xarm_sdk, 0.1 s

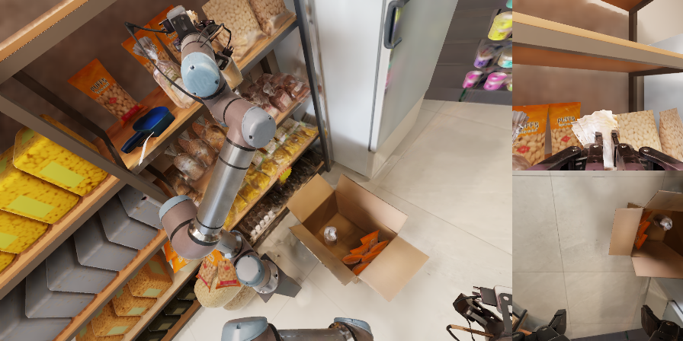R 369 -317 1105, 48 -1 -88, -1 100 -2, 88. L 457 592 1602, 50 87 0, 87 -50 0, 12. Camera 165 -101 1802, 18 60 -78, 67 -65 -35
right.set_servo_cartesian([369.5, -316.5, 1105.3, -178.6, 28.8, -178.7])
right.set_gripper_position(850)
left.set_servo_cartesian([457.4, 592.4, 1601.9, -66.8, -89.8, -53.3])
left.set_gripper_position(119)

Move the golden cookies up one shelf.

left.set_servo_cartesian([495.2, 702.4, 1594.9, -47.1, -89.9, -73.0])
left.set_gripper_position(113)
